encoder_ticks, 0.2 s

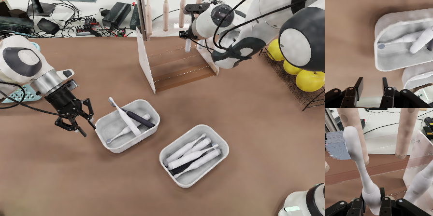R joints 42 37 -26 -104 -44 187 64, 735 -214 182, 70 15 -69, 17 -98 -4, 24. L joints -28 6 -7 -144 -57 128 -17, 270 182 133, -43 -52 -74, 53 -81 26, 39. Camera -111 -69 769, 59 -1 -80, -2 -100 0
2522,2467,1749,859,1547,4175,2779,24,1731,2118,1968,412,1405,3505,1856,39

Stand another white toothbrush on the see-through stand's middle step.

2551,2487,1713,853,1552,4214,2800,0,1731,2118,1968,412,1405,3505,1856,39
